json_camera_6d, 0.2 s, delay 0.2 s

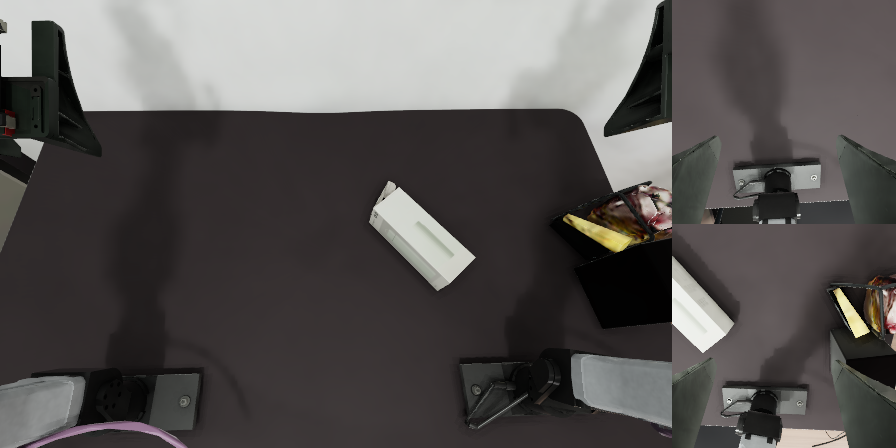R 341 -109 331, -6 -5 100, 100 -2 6, 87. L -306 -87 331, 2 -1 100, 100 0 -3, 87. Camera 557, 2 -39 -92
{"right": {"position": [0.341, -0.109, 0.331], "rotation": [-0.013, -0.999, -0.050, 0.998, -0.016, 0.056], "gripper": 0.087}, "left": {"position": [-0.306, -0.087, 0.331], "rotation": [-0.003, -1.000, -0.009, 1.000, -0.002, -0.025], "gripper": 0.087}}

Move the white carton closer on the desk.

{"right": {"position": [0.341, -0.109, 0.331], "rotation": [-0.013, -0.999, -0.050, 0.998, -0.016, 0.056], "gripper": 0.087}, "left": {"position": [-0.197, -0.069, 0.359], "rotation": [-0.236, -0.971, 0.036, 0.971, -0.237, -0.015], "gripper": 0.087}}
